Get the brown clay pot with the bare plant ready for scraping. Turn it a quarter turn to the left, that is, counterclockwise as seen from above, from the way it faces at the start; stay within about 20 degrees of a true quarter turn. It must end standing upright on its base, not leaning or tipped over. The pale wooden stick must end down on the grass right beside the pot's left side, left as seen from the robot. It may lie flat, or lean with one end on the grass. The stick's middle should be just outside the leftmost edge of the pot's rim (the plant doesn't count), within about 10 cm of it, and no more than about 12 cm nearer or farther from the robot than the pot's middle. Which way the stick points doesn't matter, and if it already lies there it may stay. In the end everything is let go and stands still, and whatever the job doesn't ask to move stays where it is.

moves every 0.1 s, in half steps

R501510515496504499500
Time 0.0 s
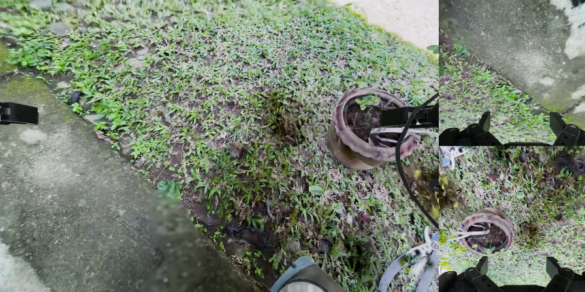C562 R586625330497588547400498498088 L407624328499589547400499500087

R504520530492510501500
R508540563483520499492
R511558589477530499492
R512576618469538502488
R514592641465546501488
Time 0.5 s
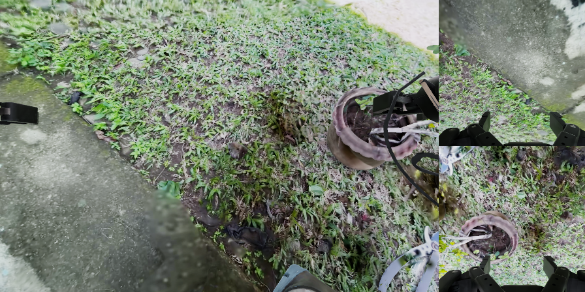C562 R587630337500591540400497507081 L407624328499589547400499500087

R514602656461550505491
R513608664460552505493
R514610668458554508492
R513612669457554510493
R513618664460554513493
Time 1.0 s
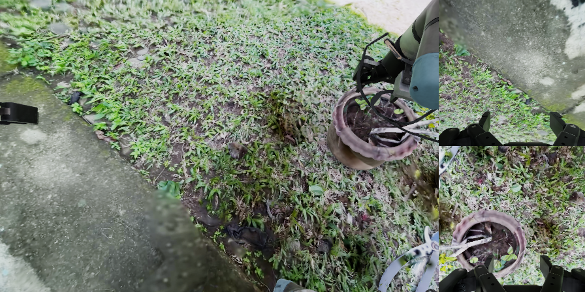C562 R590647364505598517407498536071 L407624328499589547400499500087

R513624658461552515494
R509632628468542513500
R507636597476532510500
R504620562485520507500
R501602535491512503500
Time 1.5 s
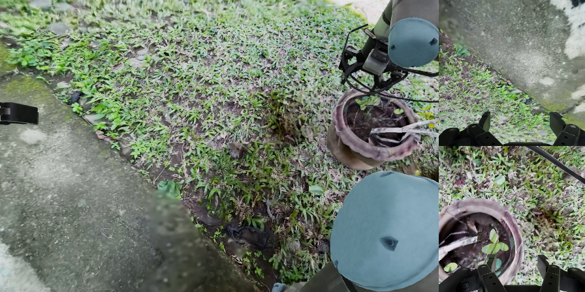C562 R592666381501600501416500555066 L407624328499589547400499500087

R501568521496506501500
R499544509
R499524504
R499514503
R500508500
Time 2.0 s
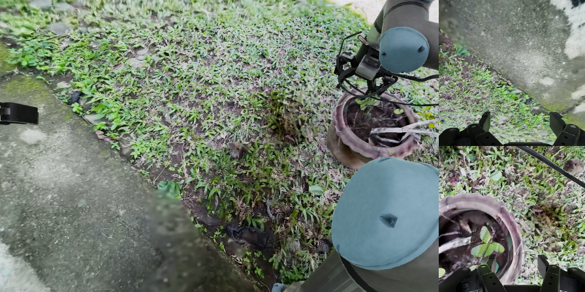C562 R592672383500600500417500556066 L407624328499589547400499500087

R500506500
hold
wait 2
R492508515494492500495
R485512530490482501495
R469522565478464503490
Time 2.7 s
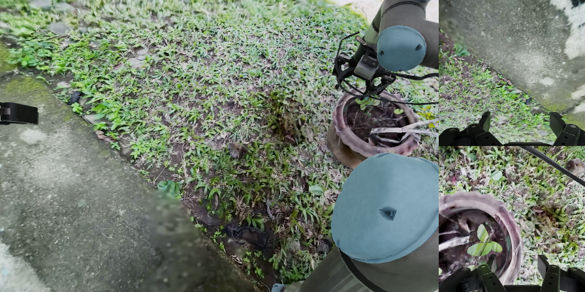C562 R591674385500600498416501554064 L407624328499589547400499500087

R456530595468450505490
R446554615460440512490
R439574626451434517491
R441602625447432518490
R445622620443432519491
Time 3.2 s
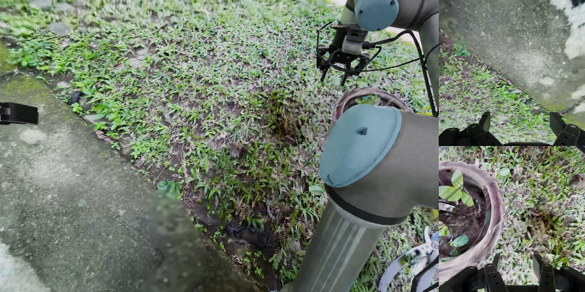C562 R585681400498598479404504529053 L407624328499589547400499500087

R457632591451442517493
R465634560458452514494
R477616527472468510500
R485596505483480506500
R492564496491490503500
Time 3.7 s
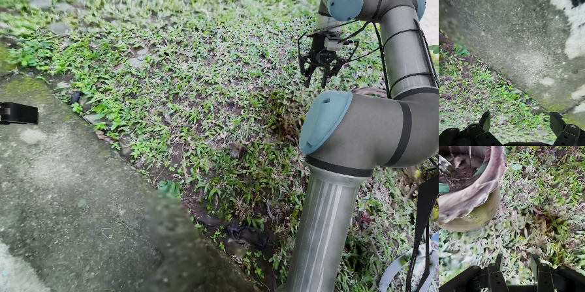C562 R579701410500591458400501502046 L407624328499589547400499500087

R496538495494494502500
R497522497
R497510499
R497504499
R500502500
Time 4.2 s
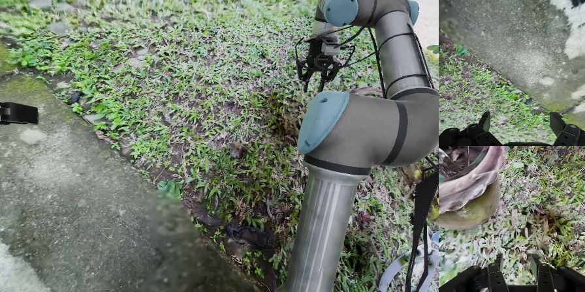C562 R579705410500590456400500500046 L407624328499589547400499500087

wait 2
R499514492
R499528484
R499550471
R497564461
R497574454502498499490
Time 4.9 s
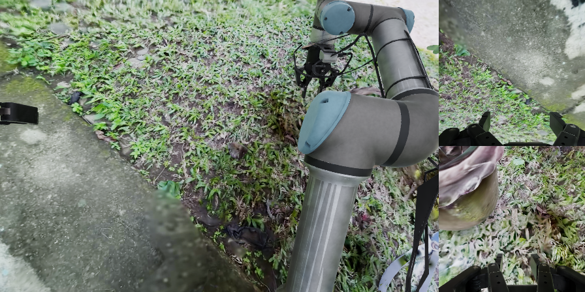C562 R578710407500589455400500500046 L407624328499589547400499500087

R499584452502498499490
R500576456502498499490
R500566462
R502548474
R501532485
